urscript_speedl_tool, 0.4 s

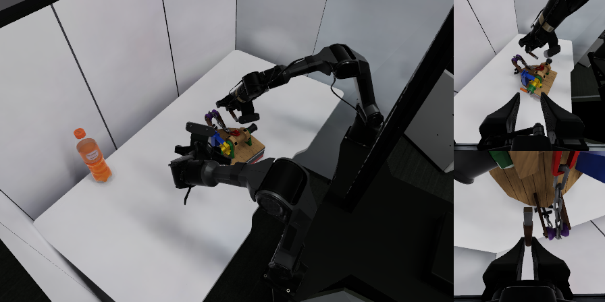R 9 786 830, -32 84 44, -90 -12 -42, 11. L -53 728 589, 22 58 78, 96 1 -28, 39. Camera 937, 0 78 62, 100 0 0

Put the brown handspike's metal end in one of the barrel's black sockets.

speedl(in_tool([0.059, 0.032, 0.024, -0.09, -0.11, -0.42]), a=5) # right
rq_move(255) # right
speedl(in_tool([0.000, 0.000, 0.000, 0.00, 0.00, 0.00]), a=5) # left
rq_move(153) # left
